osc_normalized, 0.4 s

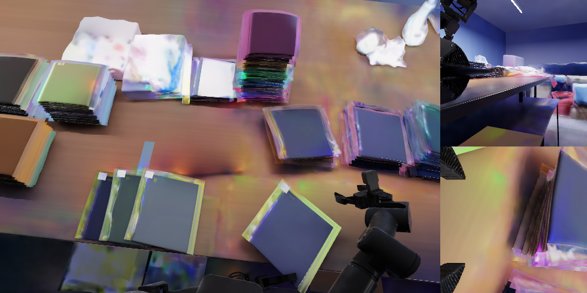R 564 -505 141, 53 23 -82, 40 -92 0, 105. L 197 -285 58, 28 -96 -1, 0 1 -100, 9. Camera 78 34 1343, 47 3 -88, 10 -100 2

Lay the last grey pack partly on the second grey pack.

[0.000, 0.000, 0.000, 0.000, 0.000, 0.000, -1.00, -0.002, 0.002, -0.004, 0.002, -0.005, -0.005, 1.00]
